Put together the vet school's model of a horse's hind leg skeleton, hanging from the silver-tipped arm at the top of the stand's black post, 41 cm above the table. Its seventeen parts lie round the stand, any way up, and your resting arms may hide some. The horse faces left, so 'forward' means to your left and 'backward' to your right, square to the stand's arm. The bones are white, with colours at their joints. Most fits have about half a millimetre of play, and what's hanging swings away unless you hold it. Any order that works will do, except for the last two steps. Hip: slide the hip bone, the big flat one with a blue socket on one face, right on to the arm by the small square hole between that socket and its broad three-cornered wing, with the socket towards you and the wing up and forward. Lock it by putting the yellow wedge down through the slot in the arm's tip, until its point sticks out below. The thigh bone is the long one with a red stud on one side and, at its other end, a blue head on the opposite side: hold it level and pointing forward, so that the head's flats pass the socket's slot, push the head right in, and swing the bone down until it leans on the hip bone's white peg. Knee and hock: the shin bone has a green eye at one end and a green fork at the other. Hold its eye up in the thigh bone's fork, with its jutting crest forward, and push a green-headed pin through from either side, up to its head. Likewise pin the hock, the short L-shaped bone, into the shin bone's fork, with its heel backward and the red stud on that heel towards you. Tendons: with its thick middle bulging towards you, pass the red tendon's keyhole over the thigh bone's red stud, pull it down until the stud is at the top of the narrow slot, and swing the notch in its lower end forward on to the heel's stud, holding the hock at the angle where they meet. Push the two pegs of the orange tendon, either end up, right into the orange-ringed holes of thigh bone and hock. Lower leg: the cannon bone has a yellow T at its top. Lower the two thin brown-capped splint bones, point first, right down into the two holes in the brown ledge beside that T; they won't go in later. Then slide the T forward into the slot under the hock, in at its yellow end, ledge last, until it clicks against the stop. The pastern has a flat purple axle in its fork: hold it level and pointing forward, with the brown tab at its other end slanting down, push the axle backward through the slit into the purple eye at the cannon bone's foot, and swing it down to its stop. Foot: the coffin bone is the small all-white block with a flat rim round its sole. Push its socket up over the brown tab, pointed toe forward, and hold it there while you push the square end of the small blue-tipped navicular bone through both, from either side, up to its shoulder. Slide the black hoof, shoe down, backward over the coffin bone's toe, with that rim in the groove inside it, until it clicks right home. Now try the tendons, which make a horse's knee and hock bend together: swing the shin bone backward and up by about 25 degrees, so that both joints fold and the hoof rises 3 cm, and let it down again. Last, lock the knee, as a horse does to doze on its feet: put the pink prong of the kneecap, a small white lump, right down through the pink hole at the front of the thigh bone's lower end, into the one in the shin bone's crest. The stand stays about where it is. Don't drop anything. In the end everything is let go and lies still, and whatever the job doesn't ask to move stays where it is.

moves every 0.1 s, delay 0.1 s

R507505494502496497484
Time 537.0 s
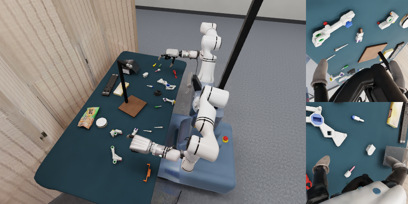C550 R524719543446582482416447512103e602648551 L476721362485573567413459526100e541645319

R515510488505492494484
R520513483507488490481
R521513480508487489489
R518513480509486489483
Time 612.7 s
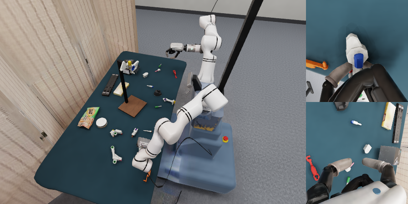C550 R531705541446582482416447512019e598635551 L486760363525594476507523597014e512654344

L501494500
L501488500
L498471500
L498458499
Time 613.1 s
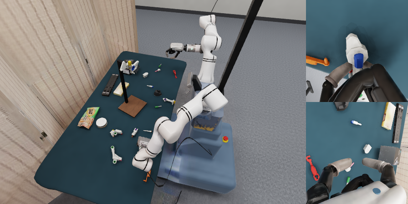C550 R531705541446582482416447512019e598635551 L486756363526594476507523597014e511650344

L497470499
L498490499
hold
hold
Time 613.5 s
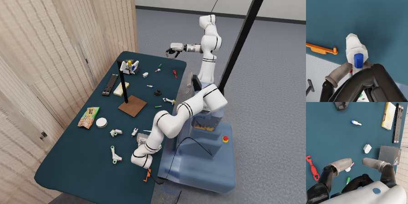C550 R531705541446582482416447512019e598635551 L486747363525594476506523597014e510640344

hold
R496493486501496502505 L499489505498497496491
R493486472501491505505 L497478511497493492491
R489478457501486508505 L491467517497491490491
R488476452501485509505 L491464518497489488491
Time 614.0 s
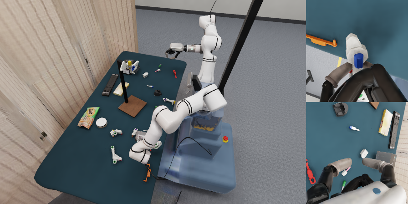C550 R530701534444580479418443504020e597635551 L486742366536590476501526597014e509635347

R487474448500484509506 L490463519497489487491
R487475448501484509505 L492465519496489487491
R487475448501483509506 L492468519496489488491
R488475448501483509505e494499500 L493469520497489488491
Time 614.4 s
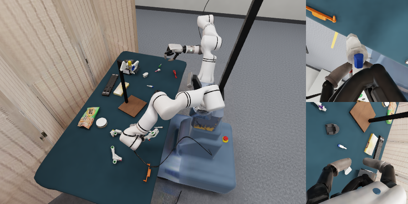C550 R525691515440573468427434486022e594635552 L483728373558579480489531594014e507625356

R488476448501483509506e494500500 L494471519497490487491
R489476449501484509505 L495472518496490487491
R488476449501484509506 L497474518496490487491
R489475448501483509505 L498475518497489487491
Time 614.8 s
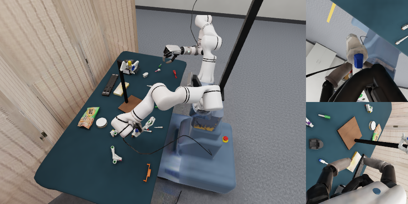C550 R520682495439566456440425470025e590635552 L482716380576564489479539590014e506621363

R489475448502483509506 L499476518497489487491
R489475447502483509505e479502498 L500477517496489487491
R489476447501484509506e478503497 L501479517496490486491
R489476448501484509505 L502480517497490486491
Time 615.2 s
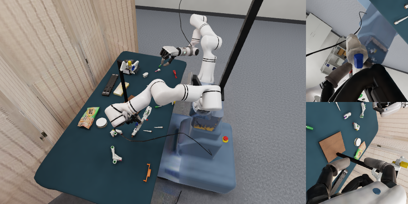C550 R515672474443560444459420457027e580635551 L482706388588547502472549583014e505621368

R489475449501484509506 L505481516497489486491
R489475449502484509506 L505480516497489487491
R489476449502483509505 L506480516497489487491
R489476448502483509500e467503485 L507481516497489486491
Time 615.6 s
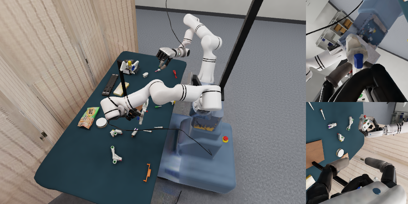C550 R510662454449554433480417449030e567636547 L483698394594528517469559575014e503624371

R490479454502486508500e472505486 L509482515497489486491
R492482461501488508500 L510482515497489487491
R496490478501493504500 L510481515496489486491
R500497492501498502500 L511481515497489486491
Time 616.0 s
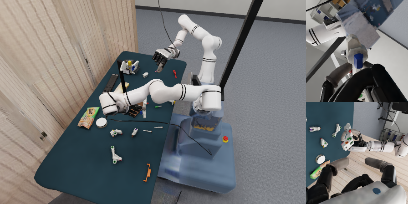C550 R506654438457550425498416445030e556636541 L487691401594510533470569566014e503624373

L513482514497489486491
L514480514497488486491
L514480514497488486491
L515479514497488486491
